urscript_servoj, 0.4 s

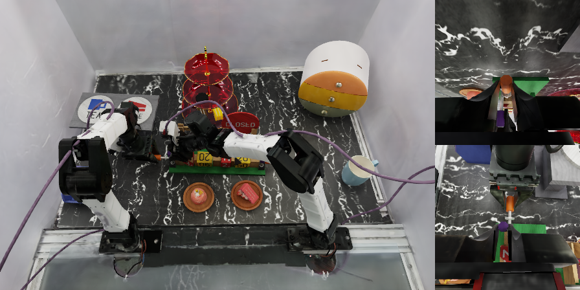R joints 54 119 81 6 -30 -18, 273 182 96, 4 89 -46, 100 -4 1, 17. L joints 1 99 64 -57 7 -87, 289 251 48, -1 -11 -99, 100 -5 -1, 20. Camera -189 3 940, 51 1 -86, -1 -100 -2
servoj([0.9382, 2.0739, 1.4221, 0.0999, -0.5322, -0.3163]) # right
rq_move(210) # right
servoj([0.0134, 1.7212, 1.1209, -0.9891, 0.1183, -1.5194]) # left
rq_move(201) # left

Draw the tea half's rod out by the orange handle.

servoj([0.9382, 2.0691, 1.4241, 0.1010, -0.5286, -0.3134]) # right
rq_move(254) # right
servoj([0.0135, 1.7212, 1.1208, -0.9928, 0.1182, -1.5242]) # left
rq_move(226) # left
